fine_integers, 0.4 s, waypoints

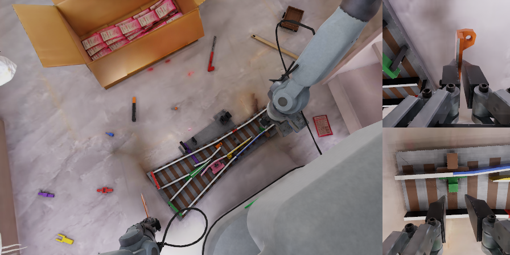R 228 -183 73, 1 0 -100, -6 100 0, 24. L 174 361 79, 23 -8 -97, 23 97 -3, 6. Camera 151 199 1089, 21 -14 -97, -55 -84 0
22822,-18313,7281,-996,31340,37,2362,17448,36051,7926,3277,28789,-782,592

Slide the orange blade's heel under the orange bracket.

22814,-18315,7285,-989,31352,19,2440,21664,20404,14352,9382,27928,-3013,0
